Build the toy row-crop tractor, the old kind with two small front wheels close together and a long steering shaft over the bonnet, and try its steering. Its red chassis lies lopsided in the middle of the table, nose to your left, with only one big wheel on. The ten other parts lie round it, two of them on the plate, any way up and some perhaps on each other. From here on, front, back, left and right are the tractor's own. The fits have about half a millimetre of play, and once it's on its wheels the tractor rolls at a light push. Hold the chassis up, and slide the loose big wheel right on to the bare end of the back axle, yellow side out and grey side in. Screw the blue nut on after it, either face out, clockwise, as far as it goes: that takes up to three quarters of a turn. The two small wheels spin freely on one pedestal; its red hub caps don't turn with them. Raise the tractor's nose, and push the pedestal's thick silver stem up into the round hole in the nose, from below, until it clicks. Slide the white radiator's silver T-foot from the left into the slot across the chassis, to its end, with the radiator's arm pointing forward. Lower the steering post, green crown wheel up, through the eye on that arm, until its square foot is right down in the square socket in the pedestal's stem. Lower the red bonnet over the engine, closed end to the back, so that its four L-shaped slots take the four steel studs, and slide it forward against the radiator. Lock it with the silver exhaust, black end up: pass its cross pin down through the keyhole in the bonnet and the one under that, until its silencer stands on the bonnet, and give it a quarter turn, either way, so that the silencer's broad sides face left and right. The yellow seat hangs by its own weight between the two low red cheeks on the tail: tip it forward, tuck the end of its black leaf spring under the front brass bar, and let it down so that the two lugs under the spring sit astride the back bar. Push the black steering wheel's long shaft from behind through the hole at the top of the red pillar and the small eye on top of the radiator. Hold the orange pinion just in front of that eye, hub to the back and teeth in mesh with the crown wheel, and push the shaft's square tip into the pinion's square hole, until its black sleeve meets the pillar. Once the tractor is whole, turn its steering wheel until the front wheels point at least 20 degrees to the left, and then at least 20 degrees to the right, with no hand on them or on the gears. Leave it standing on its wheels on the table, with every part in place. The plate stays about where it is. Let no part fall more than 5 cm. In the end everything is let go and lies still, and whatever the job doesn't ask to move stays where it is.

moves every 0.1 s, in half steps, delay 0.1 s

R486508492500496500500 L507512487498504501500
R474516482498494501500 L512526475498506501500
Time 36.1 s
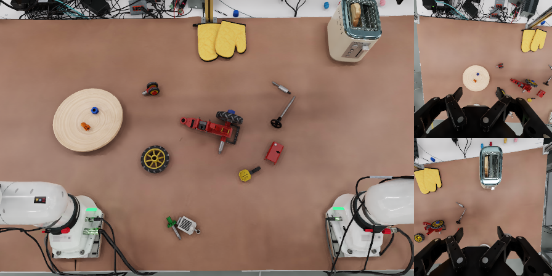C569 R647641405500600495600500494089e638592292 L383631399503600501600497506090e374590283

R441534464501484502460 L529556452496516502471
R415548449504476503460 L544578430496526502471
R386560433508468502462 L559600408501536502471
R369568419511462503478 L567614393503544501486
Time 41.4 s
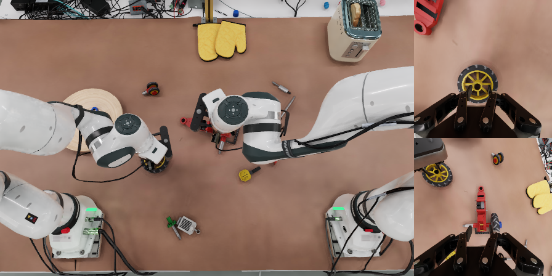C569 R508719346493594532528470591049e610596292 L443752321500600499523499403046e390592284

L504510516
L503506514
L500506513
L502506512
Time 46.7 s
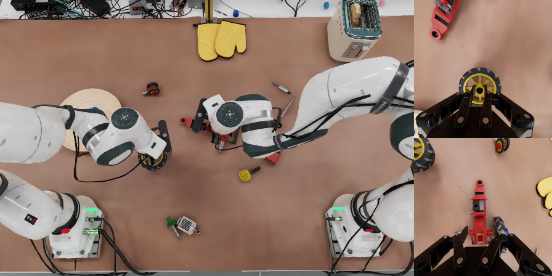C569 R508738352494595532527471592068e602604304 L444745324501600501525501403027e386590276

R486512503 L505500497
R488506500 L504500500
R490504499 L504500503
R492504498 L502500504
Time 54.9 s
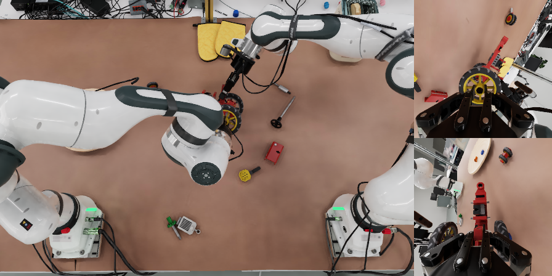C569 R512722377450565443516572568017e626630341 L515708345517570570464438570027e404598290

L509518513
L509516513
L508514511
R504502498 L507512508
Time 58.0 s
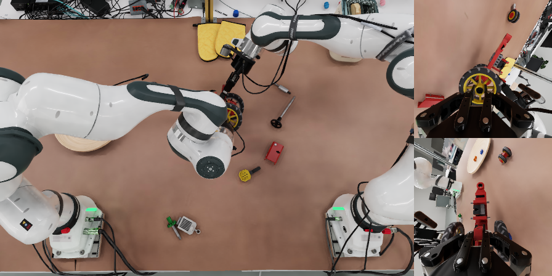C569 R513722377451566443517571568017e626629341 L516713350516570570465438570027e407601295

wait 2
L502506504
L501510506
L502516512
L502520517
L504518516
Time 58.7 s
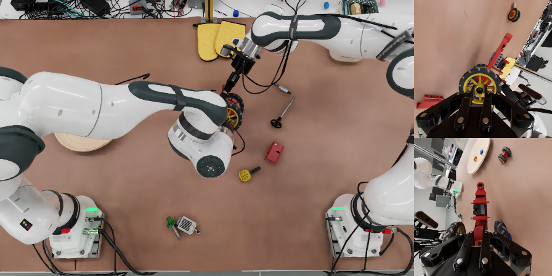C569 R513722377450566443517571568017e626629341 L517714351516570570465438570027e408601296

L503514514
L502510508
L502504504
hold
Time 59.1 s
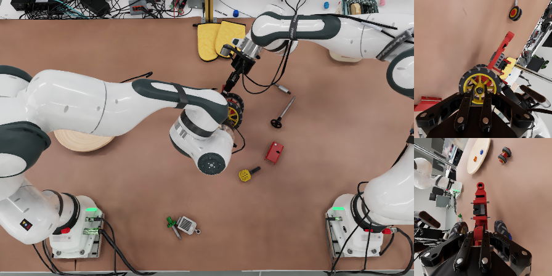C569 R513722377450566443517571568017e626629341 L517716353516570569465438570027e409603298

hold
hold
L501504502
L500506504
L501512511
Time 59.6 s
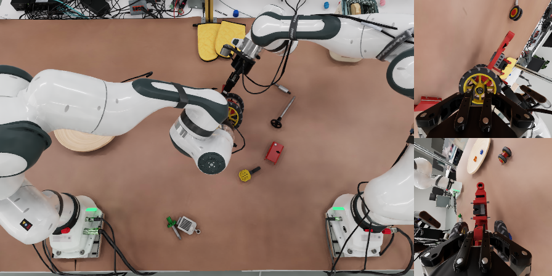C569 R513722377450566443517571568017e626629341 L517717353516570569464439570027e409603298

L502518517
L502516517
L503514514
L501510511
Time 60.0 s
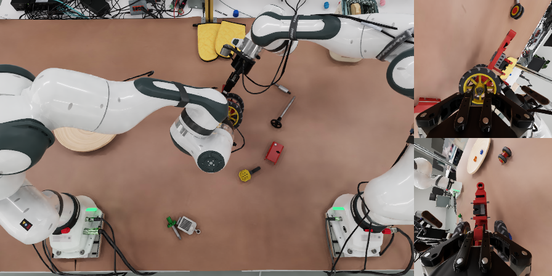C569 R513722377450566443517571568017e626629341 L518718355516570569464439571027e410604299

L501506506
L500504504
L499504503
L499504503
L499504503
L499504503
L499504503
L499504503
L499504503
L499504503
L499502503
L499502503
L499502503500500500516
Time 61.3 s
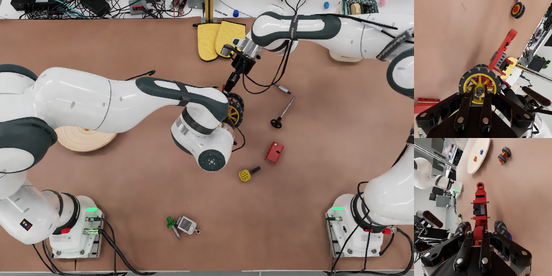C569 R513723377450566443517571568017e626629341 L518719355516570569464439571027e410604300

L497502504500500500516
L496502502500500500516
L498502501498500501510
hold
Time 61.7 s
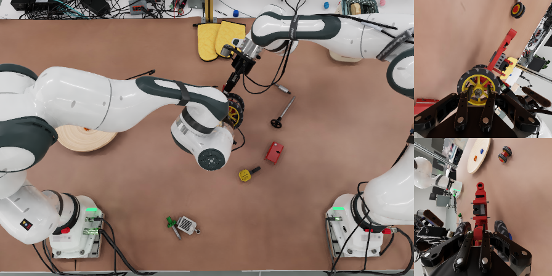C569 R513723377451566443516571568017e626629341 L518719356516570569464439571043e410605300

hold
hold
hold
hold
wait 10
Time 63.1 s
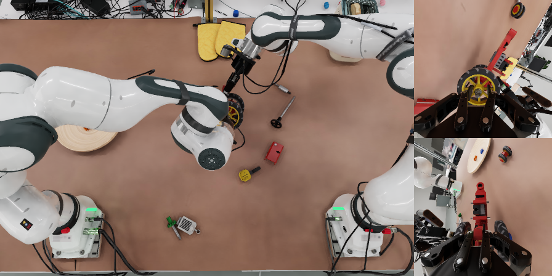C569 R513723377451566443516571568017e626629341 L518719356516571569464439571043e410605301

R497500504
R497500504
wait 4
L499494494
L499488489
L489472481502498499500
L480454472
R504502503 L451448477495484491500
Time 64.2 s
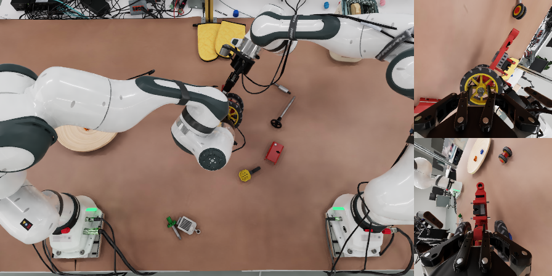C569 R512722377451566443517571568017e626629341 L518720354516572567464441572043e409604300

R505504504 L420442482488474486500
R505504504 L383456498474456478540
R506502503 L357472510466442471540
R505502502 L345486516461430467540
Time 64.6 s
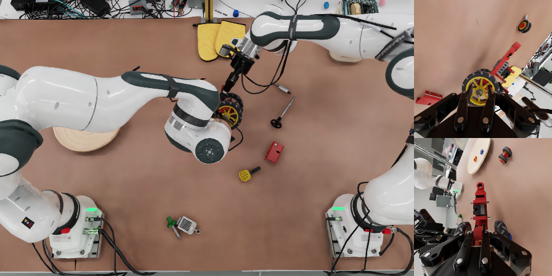C569 R512722377451566443517571568017e626629341 L511717352512580559450454573049e405600297

R505502502 L342498516458422466533
R504502500 L343504513459414467521
R504500500 L346504511462410468509
L343504513465404474500
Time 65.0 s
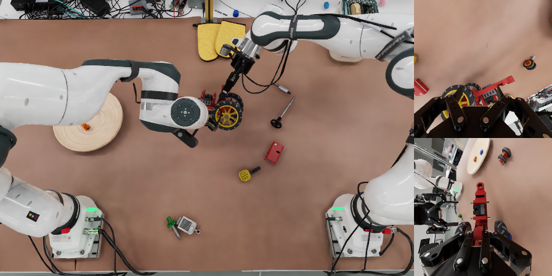C569 R512722377450566443517571568017e626629341 L492719356507592538418484555089e395595292

L339504515468402479500
L332504519470396482500
L329506521472392486500
L322510520474384489500
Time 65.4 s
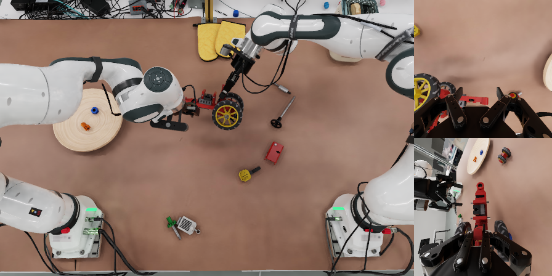C569 R512722377450566443517571568017e626629341 L471723360505598519400503508089e389593288

L316512514475380496500
L314514510477374499500
L313512509479372500500
L315512512482370501500
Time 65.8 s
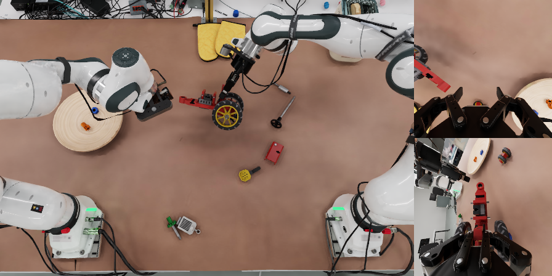C569 R512722377450566443517571568017e626629341 L446727366503600505414505449089e385592287

L316514514485368501500
L320514516488368502500
L323514517490368503500
L328516514494368501500
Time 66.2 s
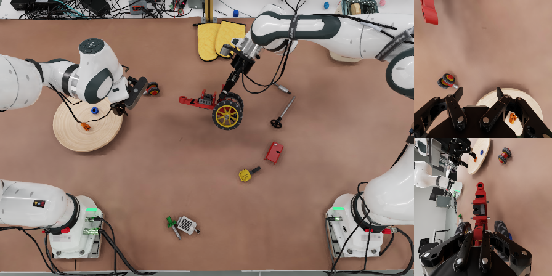C569 R512722377450566443516571568017e626629341 L419732373504600499465500406089e381591288

L331518512497370499500
L336522508502370495500
L339526501504372491500
L360524494508384489500
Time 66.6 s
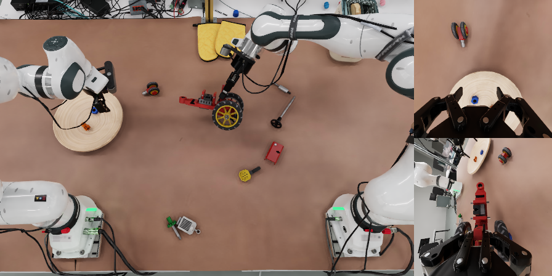C569 R513722377450566443516571568017e626629341 L392735378506600501531499405089e376591290

L380522493508394486500
L420514491508420489500
L451508490505440493500
L481502490503464496500
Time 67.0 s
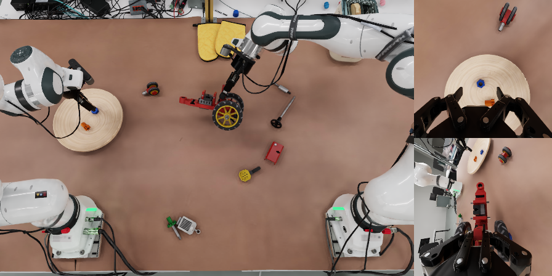C569 R513723377450566443516571568017e626629341 L372738380511599510573499431089e372592290

L499500489501478497500
L505498488499488498500
L504500486499492498500
L504500486500492500500
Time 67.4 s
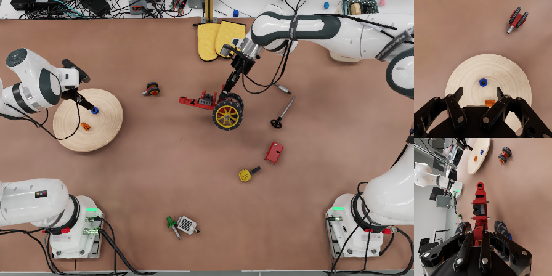C569 R513723377450566443516571568017e626629341 L371739380511599512579498438089e372592290

L504500486500494500500
L504498486
L505496488
L505494493
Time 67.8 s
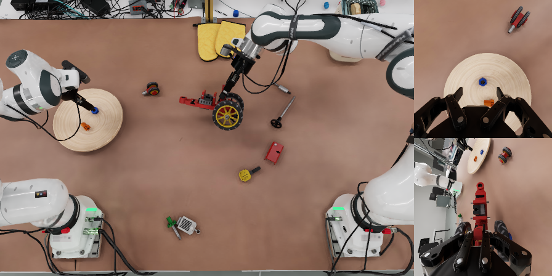C569 R513722377451566443516571568017e626629341 L371739379511599512580498440089e372592290

L504492495
L503492496
L501490497
L499492498
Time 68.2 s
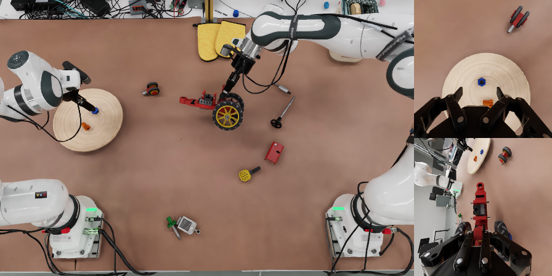C569 R513722377451566443516571568017e626629341 L371739379511599512581498441089e372592290

L499492498
L501496497
hold
hold
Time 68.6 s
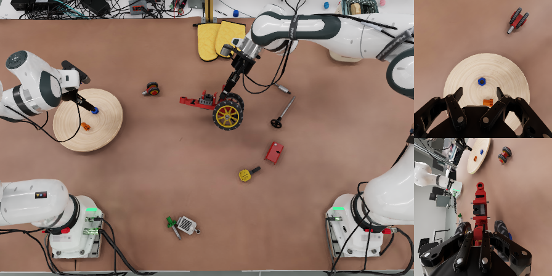C569 R513722377451566443516571568017e626629341 L371738379511599513581499441089e372591289

hold
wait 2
L502504504496498500500
L501508506494496501500
L505522502489494504500
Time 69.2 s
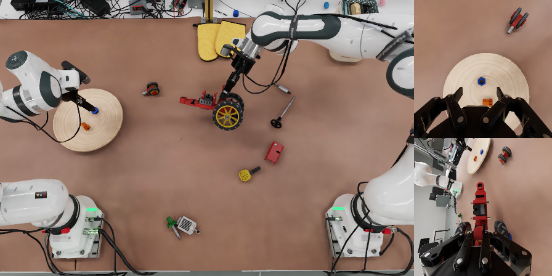C569 R513722377451566443516571568017e626629341 L371738378511599512581498442089e372591289

L506536499484492504500
L507556501484494504500
L506576506488498502500
L503584514492500502500
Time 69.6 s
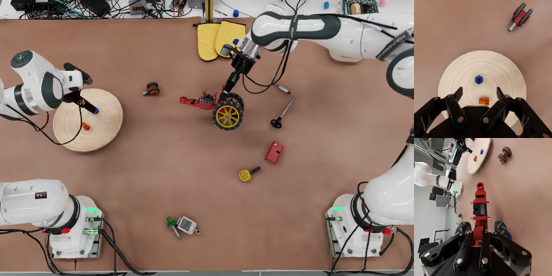C569 R513722377451566443516571568017e626629341 L373741376509599508584496446089e372592290

L502586524
L500574530
L500560530
L501544527
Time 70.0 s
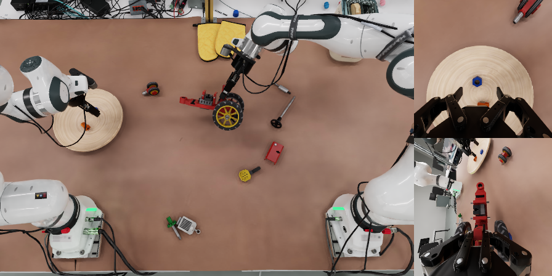C569 R513722377451566443516571568017e626629341 L373749375509599505584495446089e371594299

L500532525502502504500
L501524522
L500522521
L498520517
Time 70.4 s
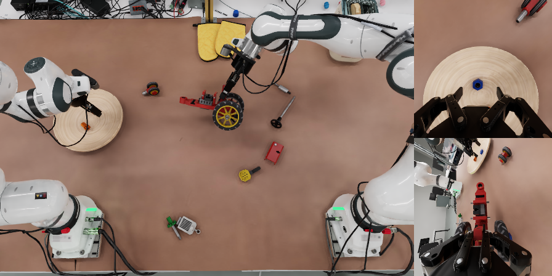C569 R513722377451566443516571568017e626629341 L373751377509599506584496446089e371596302

L497522515
L497522515
L497522515
L496520514
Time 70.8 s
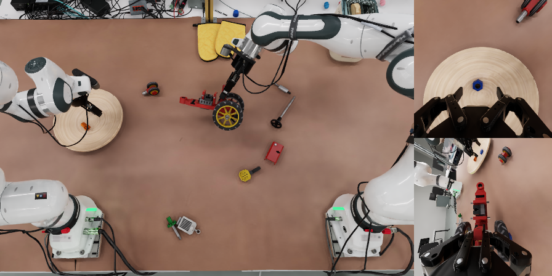C569 R513722377451566443516571568017e626629341 L373752377508599506584497446089e371596303

L497516511
L498510508
L497504504
hold
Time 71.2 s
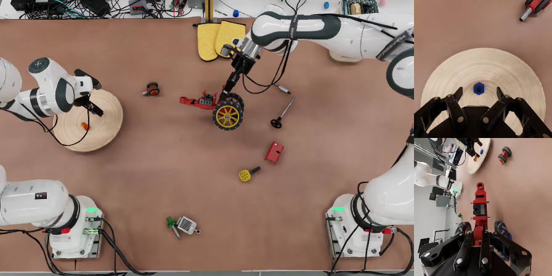C569 R513722377451566443516571568017e626629341 L373755379508600506584497445089e371598306

L497494499
L498494496
L498494496
L498494496
L498494496
L498494496
L498494496
L498494496
L500494496
L501494497
L501494497
L502494495
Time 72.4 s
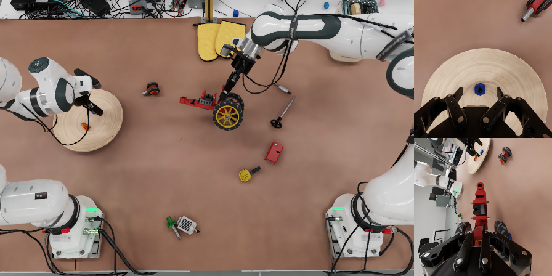C569 R513722377451566443516571568017e626629341 L373755379507600506584497446089e371598306

L502496495
L501498493
L502500495
hold
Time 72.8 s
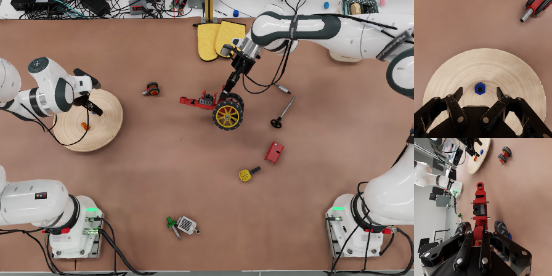C569 R513722377451566443516571568017e626629341 L373754379507600506584497446089e371597306

hold
hold
hold
L503500501499500498460
L503500501499500498460
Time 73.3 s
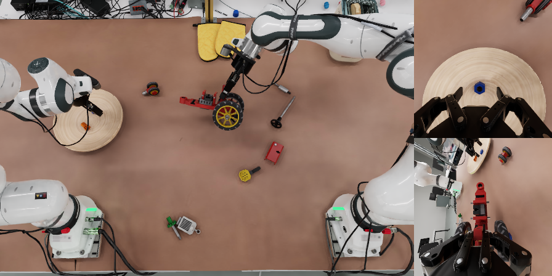C569 R513722377451566443516571568017e626629341 L373754379507600506584497446088e371597305

L503500501499500498460
L501500502499500498460
L501500502499500498460
L501500502500500500460
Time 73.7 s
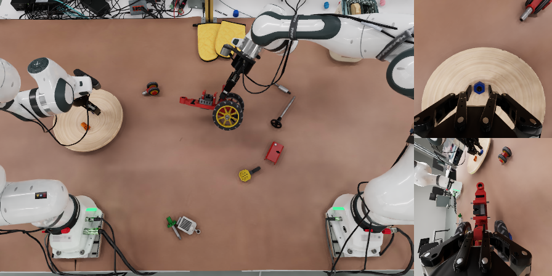C569 R513722377451566443516571568017e626629341 L373754378508600506584497446043e371597305

L502500504500500500462
L502500504500500500472
L502500504500500500472
L502500504500500500472
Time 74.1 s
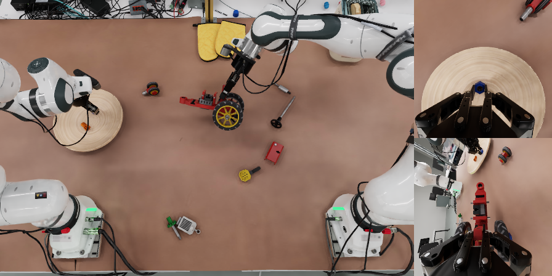C569 R513722377451566443516571568017e626629341 L373754379508600506584497446028e371597305

hold
hold
hold
hold
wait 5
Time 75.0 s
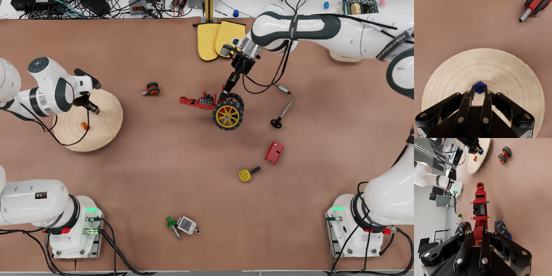C569 R513722377451566443516571568017e626629341 L373754379508600506584497445028e371597305

hold
L496492502
L497484506502500499490
L509464509
L522444511503502501490
L559428504499502503490
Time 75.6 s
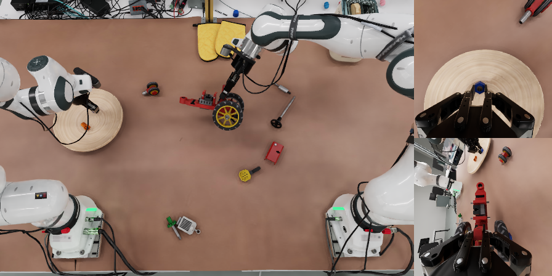C569 R513722377451566443516571568017e626629341 L373752380508600506584497445028e371597304

L591420496496500505490
L626428481490498508490
L648438471487496509490
L656448460490494510490
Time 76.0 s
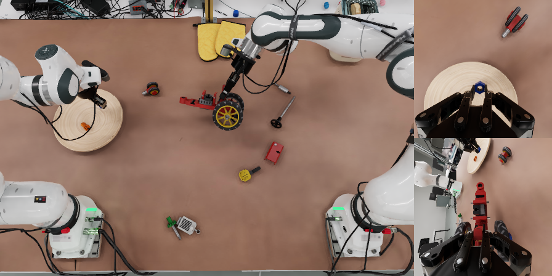C569 R513722377451566443516571568017e626629341 L388742379507600502584495446028e375594297

L653456455491494509490
L646460445496492509490
L638460440499492510490
L636456440505492509490
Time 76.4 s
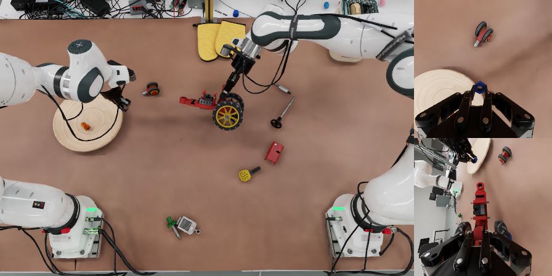C569 R513722377451566443516571568017e626629341 L414736372504600496586494449028e380592291

L638454440508492507490
L639452447514490504490
L641452450518490504490
L643452456523490501490
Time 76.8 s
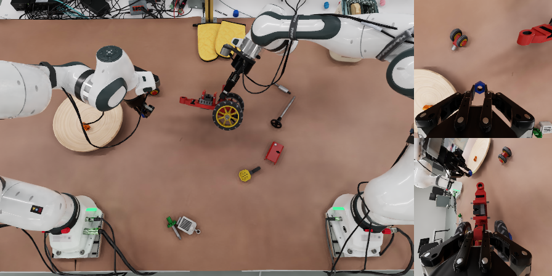C569 R513722377451566443516571568017e626629341 L438730361503600499588497453028e384591285

L646454463527490499490
L651454468534490495490
L656456472536490492490
L657458474539490488490
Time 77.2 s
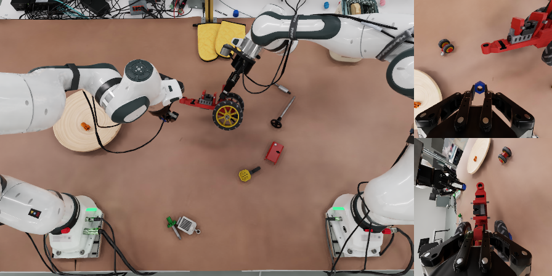C569 R513722377451566443516571568017e626629341 L461723354502599512591503458028e387591281

L659460475540490485490
L659466475539492483490
L664474470537494480490
L666482466537496480490
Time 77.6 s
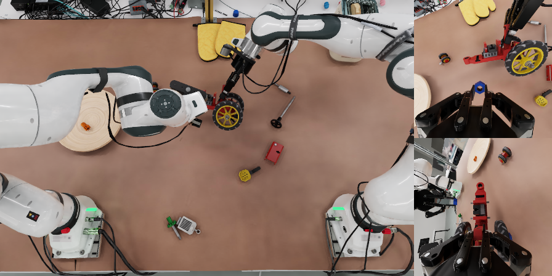C569 R513722377451566443516571568017e626629341 L482714349506593536593508464028e390591279

L666488462537496480490
L653494471538494482490
L643498481539492483490
L613506502534492486490
